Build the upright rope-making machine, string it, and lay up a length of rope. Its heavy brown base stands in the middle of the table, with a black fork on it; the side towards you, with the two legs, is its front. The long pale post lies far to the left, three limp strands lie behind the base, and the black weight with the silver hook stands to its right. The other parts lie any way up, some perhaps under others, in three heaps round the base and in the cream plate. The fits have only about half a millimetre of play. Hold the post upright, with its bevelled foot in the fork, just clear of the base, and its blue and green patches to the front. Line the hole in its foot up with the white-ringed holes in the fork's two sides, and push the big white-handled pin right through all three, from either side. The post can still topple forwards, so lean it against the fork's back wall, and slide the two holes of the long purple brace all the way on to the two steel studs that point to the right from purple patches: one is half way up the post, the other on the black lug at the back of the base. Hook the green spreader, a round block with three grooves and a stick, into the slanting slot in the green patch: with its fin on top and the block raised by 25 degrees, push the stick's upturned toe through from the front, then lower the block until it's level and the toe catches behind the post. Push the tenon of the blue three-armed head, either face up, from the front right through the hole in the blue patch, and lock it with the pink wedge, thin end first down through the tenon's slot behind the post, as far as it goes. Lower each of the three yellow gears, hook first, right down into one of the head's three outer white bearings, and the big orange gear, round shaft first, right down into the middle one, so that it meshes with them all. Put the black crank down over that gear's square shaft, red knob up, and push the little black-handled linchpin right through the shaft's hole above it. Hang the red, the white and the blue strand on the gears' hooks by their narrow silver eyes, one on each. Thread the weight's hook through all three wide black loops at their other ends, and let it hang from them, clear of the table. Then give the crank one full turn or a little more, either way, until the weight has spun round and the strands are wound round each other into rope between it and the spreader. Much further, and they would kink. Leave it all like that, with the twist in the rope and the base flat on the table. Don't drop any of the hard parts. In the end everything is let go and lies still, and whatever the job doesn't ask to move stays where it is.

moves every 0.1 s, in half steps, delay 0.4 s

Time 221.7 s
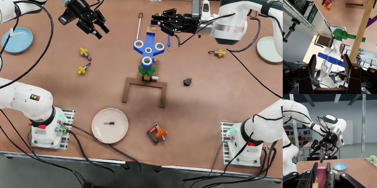C567 R511667401401501513513508599022e640617305 L461683394567548444542538583057e379617325

R498576494499498492490
R498582494497498490490
R497590492497498488490
R497594492497498486490
R499600490497498486490
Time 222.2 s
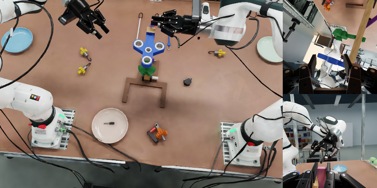C567 R511668401401498513513507599022e639617305 L461683394567548444542538583057e379617325

R499602490497500484490
R499604490497500484490
R499604490495498482490
R497606490495498480490
R497608490495498480490
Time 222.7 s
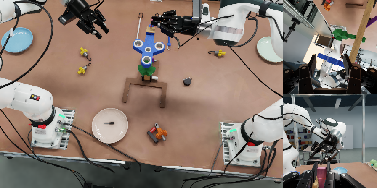C567 R511668401401495513513507599022e638617306 L461683394567548444542538583057e379617325

R499608490495498480490
R500500500500500500490
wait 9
R498500498500500500515 L487518513502502500500
R498500498500500500515 L475536524504504500500
R512502497500500500515 L460556537508506499500
